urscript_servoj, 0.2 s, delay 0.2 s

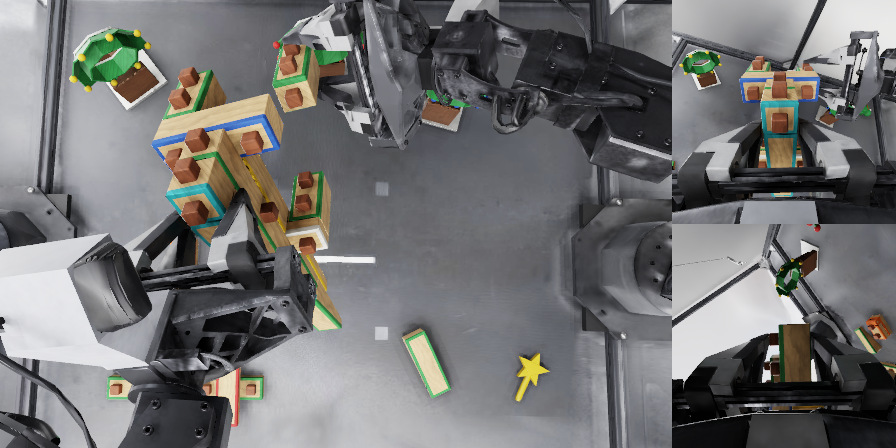R joints -23 -3 15 9 19 106, 187 19 282, 26 82 -52, -58 -29 -76, 43. L joints -20 10 -20 55 110 -110, 36 76 363, 81 -2 -59, 16 -96 25, 31. Camera -7 -11 712, 9 -1 -100, 2 -100 1
servoj([-0.3944, -0.0577, 0.2605, 0.1574, 0.3374, 1.8562]) # right
rq_move(64) # right
servoj([-0.3494, 0.1832, -0.3564, 0.9643, 1.9222, -1.9244]) # left
rq_move(115) # left

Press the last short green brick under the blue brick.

servoj([-0.3613, -0.0081, 0.1483, 0.0489, 0.3871, 1.9782]) # right
rq_move(255) # right
servoj([-0.3533, 0.1856, -0.3645, 0.9556, 1.9213, -1.9327]) # left
rq_move(255) # left
